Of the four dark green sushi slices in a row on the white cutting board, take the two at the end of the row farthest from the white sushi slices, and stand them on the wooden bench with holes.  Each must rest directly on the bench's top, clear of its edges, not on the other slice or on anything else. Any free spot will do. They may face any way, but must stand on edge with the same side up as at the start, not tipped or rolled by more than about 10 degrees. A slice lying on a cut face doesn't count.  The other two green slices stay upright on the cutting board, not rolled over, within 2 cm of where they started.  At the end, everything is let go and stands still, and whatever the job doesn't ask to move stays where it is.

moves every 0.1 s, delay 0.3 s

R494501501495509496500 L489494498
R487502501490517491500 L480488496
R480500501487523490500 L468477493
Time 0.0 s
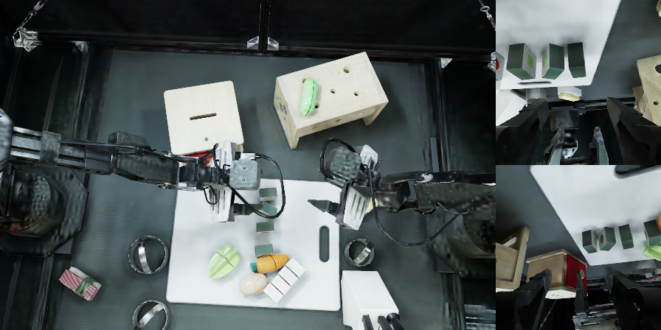C572 R537698303433571521467497406061 L511705303575566503502493600062

R476498497486523490500 L461472492
R476499497485524490500 L454470490
R476498497485524490500 L451469489
R477498497485525490500 L455473490
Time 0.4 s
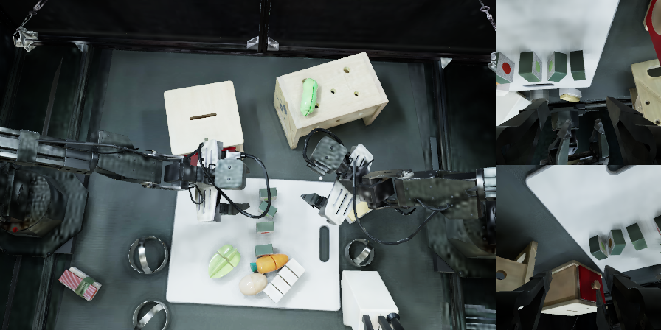C572 R534701305447581526448493415061 L503702302574567503502493600062

R477499499486525490500 L460477491
R477499500486525490500 L469482493
R477499501486525490500 L475486495
R477499501486525490500 L486493496
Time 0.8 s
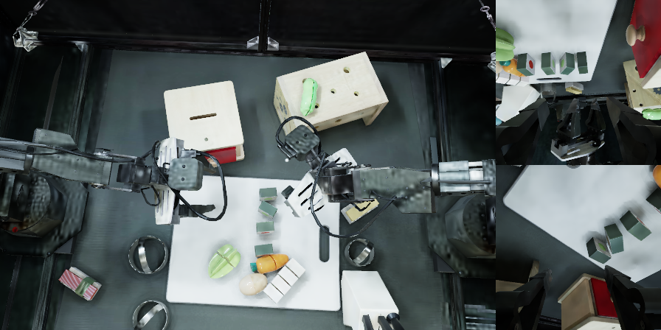C572 R527704304470593522421489440061 L485691299575566504502492600062

R477499501486525490500 L495496498
R478499501486524490500
R477499501487524491500
R483495501492516496500
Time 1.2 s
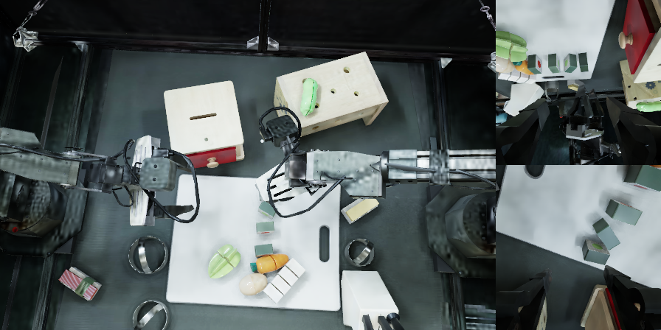C572 R522706305488598513407493465061 L479688298575566504502492600062

R489492501496507500500
R492489499499502503500
R493489500
R493489500
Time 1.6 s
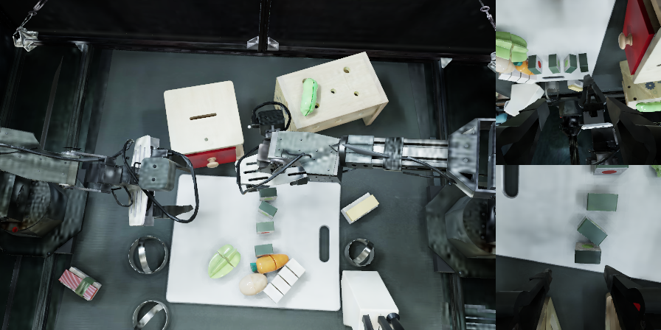C572 R518709306502600501401502489061 L478688298575566504502492600062

R494490500
R495491500
R496492500
R498493500
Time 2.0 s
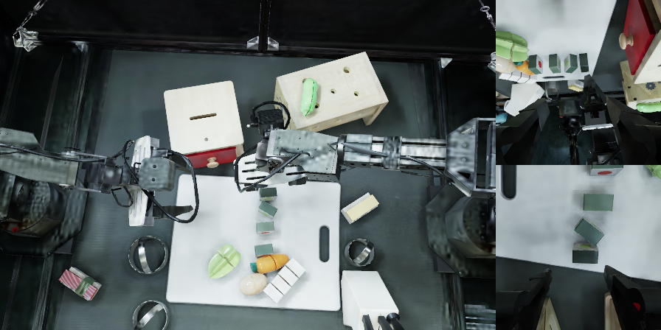C572 R517709305501600501401501490061 L478688298575566503502492600062

R499495500
R499496500
R499497500
hold
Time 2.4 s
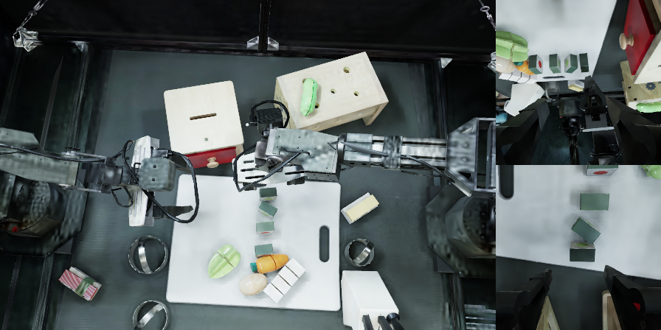C572 R516707306500600501401500490061 L478688298575566503502493600062

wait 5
R501510498500501500500
R502519495500503500500
R502527495500504499500
R503534494499504498500
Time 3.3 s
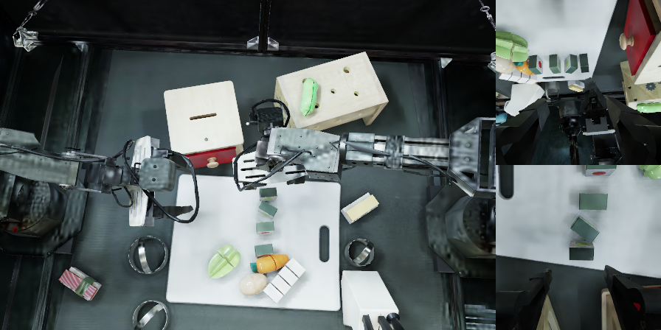C572 R516707306499600501400499490061 L478688298575566503502493600062

R504537494499501496500
R505535495499500496500
R505531495499499496500
R506529494500499496500
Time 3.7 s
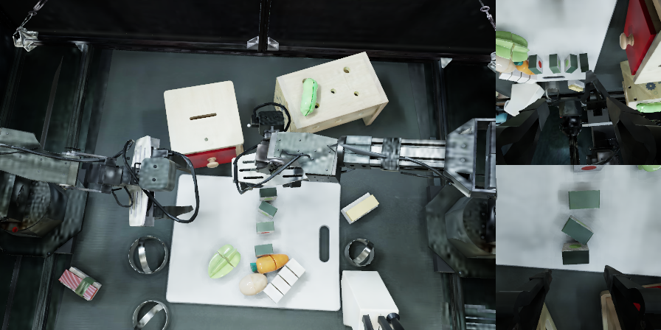C572 R514712306495600501400495496061 L479688298575566503502493600062

R506525495500499496500
R505521495499499496500
R507518496499499496500
R507515496500499496500
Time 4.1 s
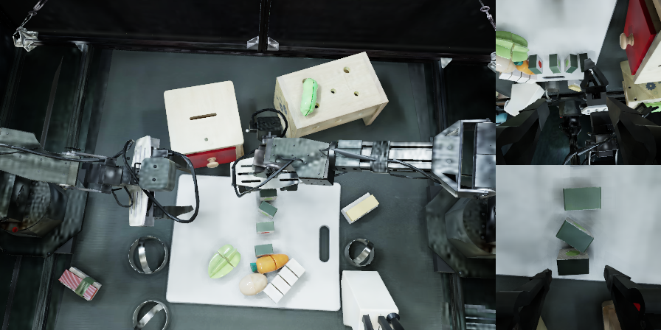C572 R513718305496600501400496496061 L479688298575566503502493600062

R507513497500499497500
R507513496500499496500
R508513496499499496500
R507512495499499496500
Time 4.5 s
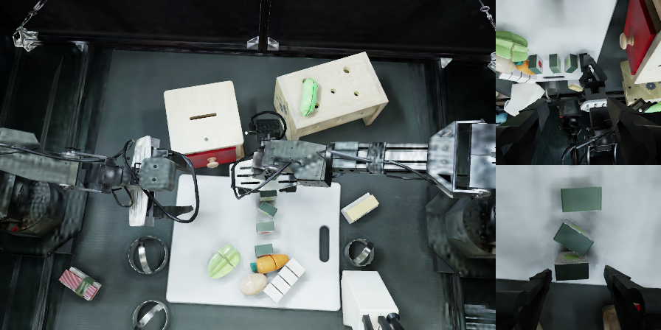C572 R513720305496600501400496496061 L479688298575566503502493600062

R506509496500499497500
R504506497
R502503498
hold
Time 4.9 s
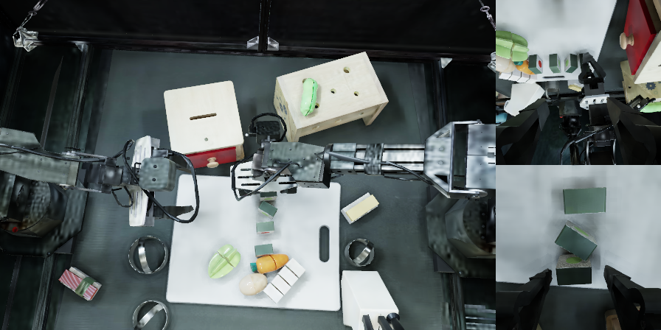C572 R514722305498600501400498496061 L479688298575566503502493600062

hold
hold
hold
R500500501500500500462
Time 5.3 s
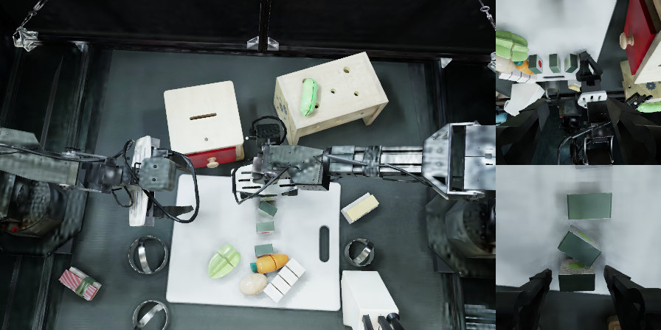C572 R515723304499600501400499495061 L479688298575566503502493600062

R500500501500500500462
R500500501500500500475
R501500501500500500488
R500500501500500500488
R500500501500500500488
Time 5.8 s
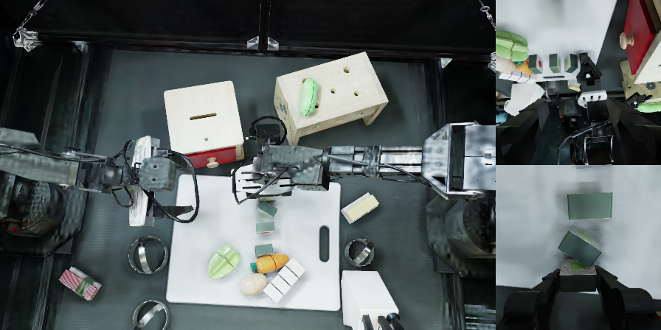C572 R515723304499600501400499495036 L479688298575566503502493600062

R498491501
R496482501
R495469502
R492459502
R494455502500500504490
R495457501500500505490
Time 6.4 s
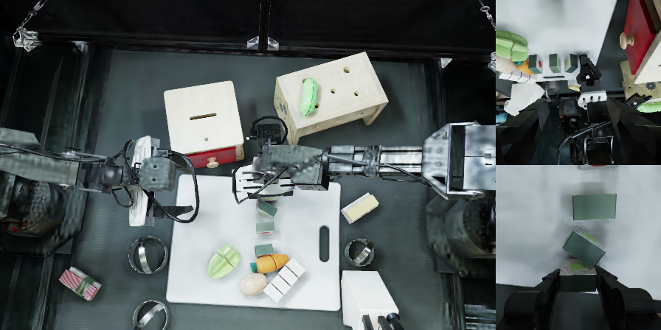C572 R516721304503600500400503495036 L479688298575566503502493600062

R496469501500500504490
R495479501500500504490
R494484501500500504490
R493486502500500504490
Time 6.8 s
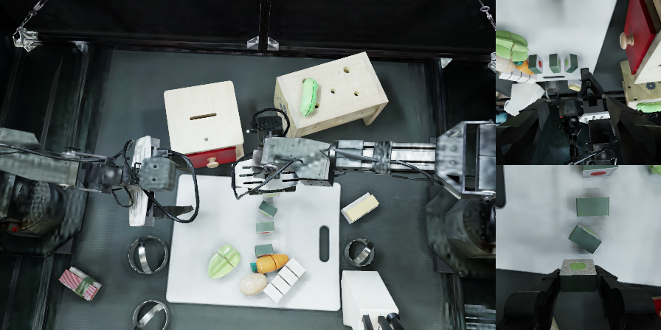C572 R516712304503600500400503496036 L479688298575566503502493600062

R493486502500500504490
R492487502500500504490
R494490502501500503490
R497493501
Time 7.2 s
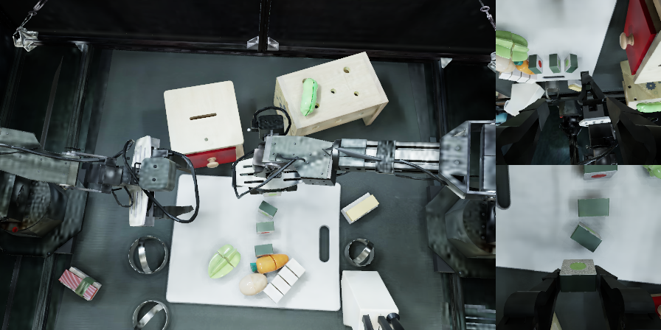C572 R516711304502600500400502495036 L479688298575566503502493600062

R499496501
hold
hold
hold
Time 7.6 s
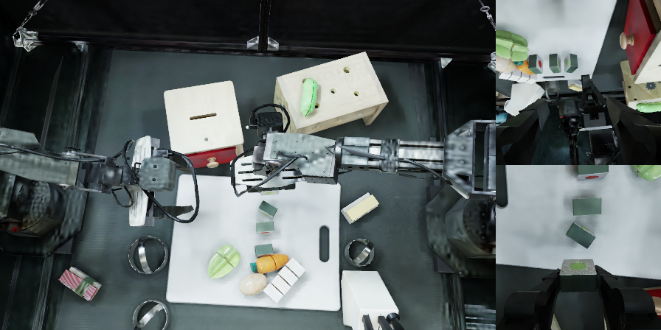C572 R515708304500600501400500495036 L479688298575566503502493600062

hold
R504492508500502500490
R507484516500503501490
R514472528500510501490
R520465535500515500490
R526455538499520499490
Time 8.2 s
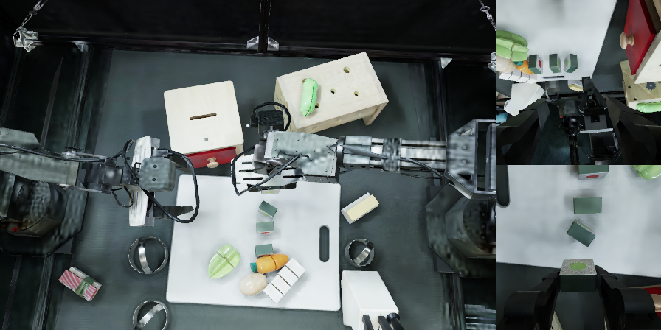C572 R515706305500600501400500496036 L479688298575566503502493600062

R528449540499522500490
R533449543499524500490
R537453545500524500490
R542467551500524500490
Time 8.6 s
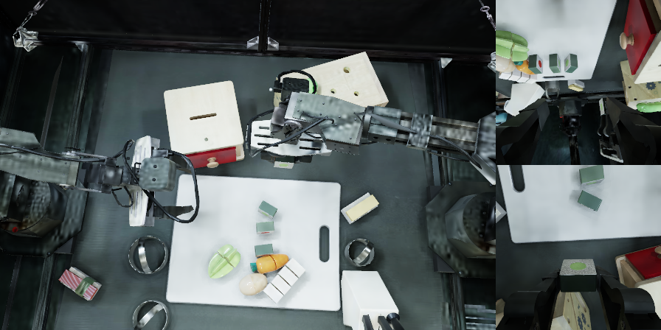C572 R523693317499600501401499514036 L479688298575566503502493600062

R546479555500524499490
R548492558499524499490
R549500559499524499490
R549506557498523499490
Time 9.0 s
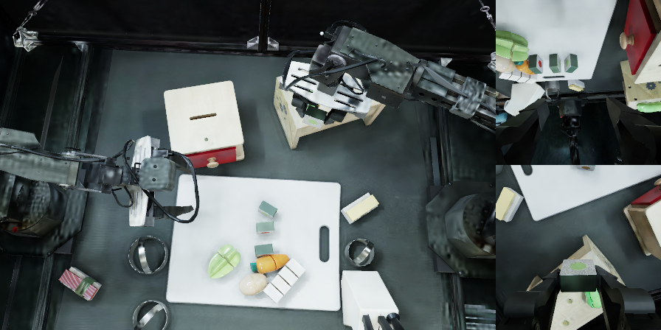C572 R539676336498600502411498545036 L479688298575566503502493600062

R549509554498523499490
R538524540498521498490
R527538527498518498490
R512546511497511498490
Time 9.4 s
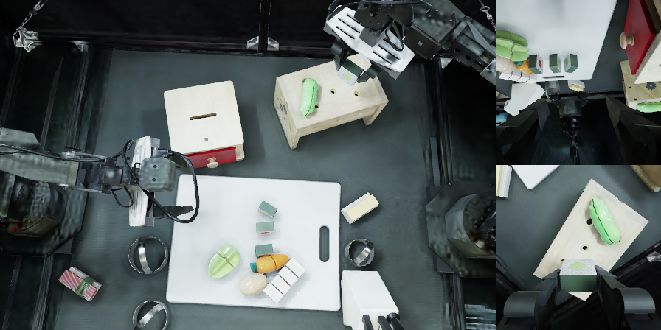C572 R554674354498600503425496566036 L479688298575566503502493600062

R505547503496507498490
R501542500496504498490
R501539499496502497490
R502533499497501497490
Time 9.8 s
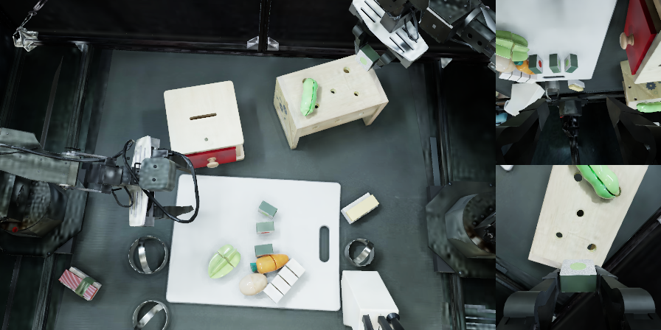C572 R562681363498600505439495579036 L479688298575566503502493600062

R502528499497501497490
R502522498497500497490
R502518497496500497490
R503516497496500497490
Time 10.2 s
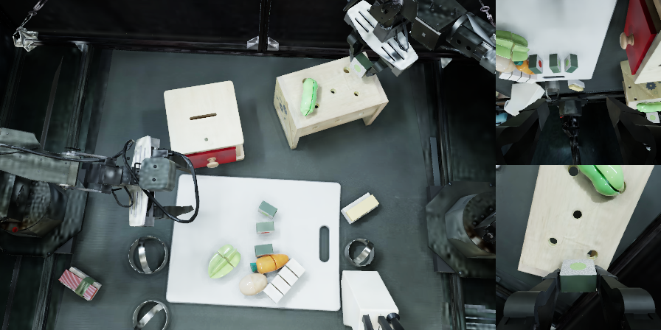C572 R562689364497600505440495580036 L479688298575566503502493600062

R503515497497500498490
R503514497497500498490
R503514497497500498490
R502510498497501498490
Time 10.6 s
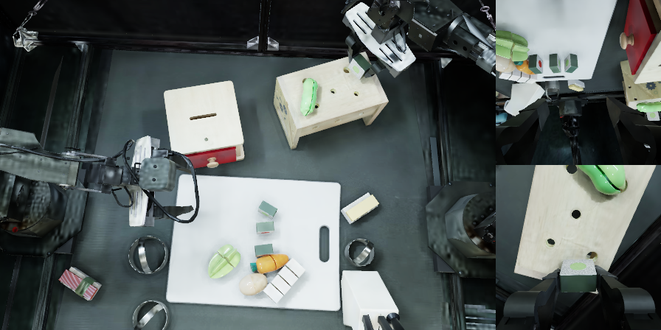C572 R562690365498600504440495580036 L479688298575566503502493600062

R502507498
R501504499
hold
hold
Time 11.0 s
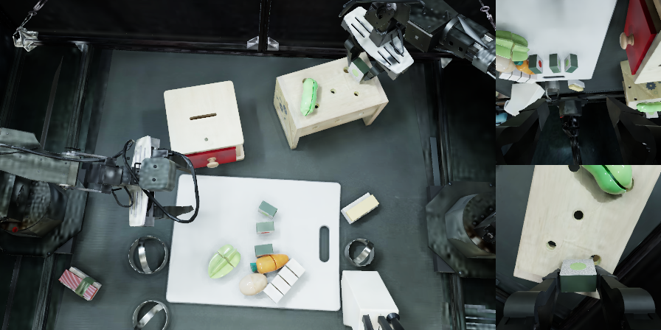C572 R562693364499600502441498580036 L479688298575566503502493600062

hold
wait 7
R500500500500500500526
R500500500500500500526
R500500499500500500519
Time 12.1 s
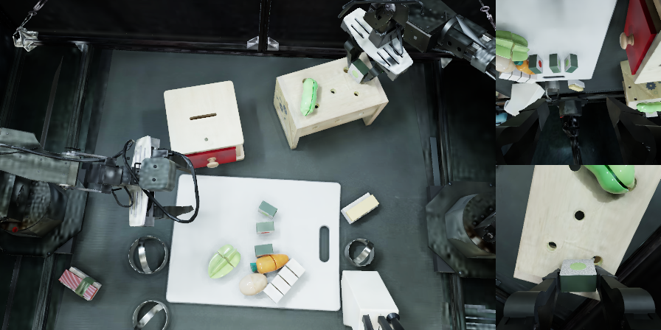C572 R562694364500600501441499581036 L479688298575566503502493600062

hold
hold
R500498501
hold
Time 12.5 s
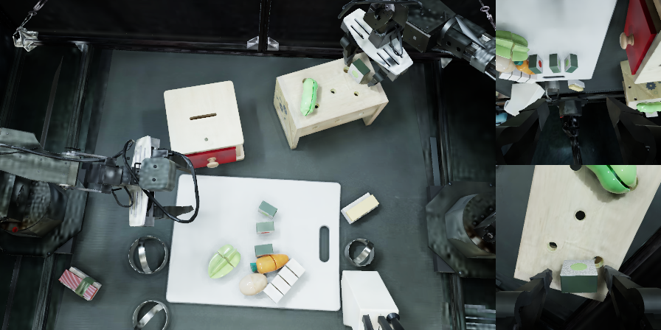C572 R562694364500600501441499581061 L479688298575566503502493600062

R497486503
R495473505
R494454503501498501500
R494443499501497501500
R483451476502494501500
R471463454503491502500
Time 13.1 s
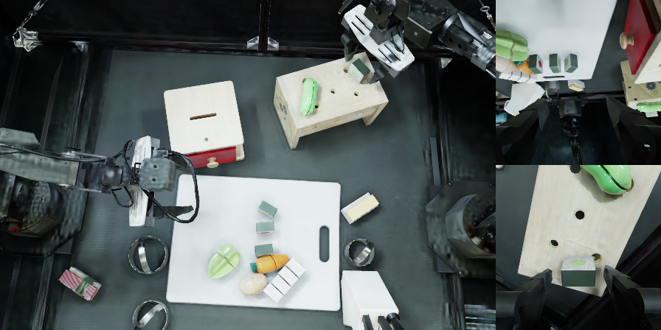C572 R562690364501600500441501581061 L479688298575566503502493600062

R459478437503489502500
R457490431501488502500
R461505432501489501500
R463512434501489501500
